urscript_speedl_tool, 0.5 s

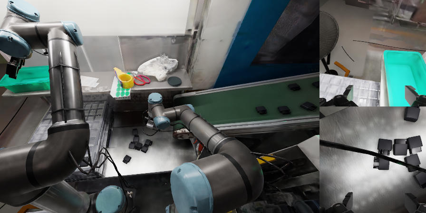R -18 787 509, -3 100 3, -95 -4 32, 88. L -644 345 520, -65 76 -1, -19 -15 97, 88. Camera 949, 2 74 68, 100 -3 0

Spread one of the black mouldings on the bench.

speedl(in_tool([0.034, 0.017, 0.043, 0.01, 0.03, 0.01]), a=5) # right
rq_move(0) # right
speedl(in_tool([0.000, 0.000, 0.000, 0.00, 0.00, 0.00]), a=5) # left
rq_move(1) # left
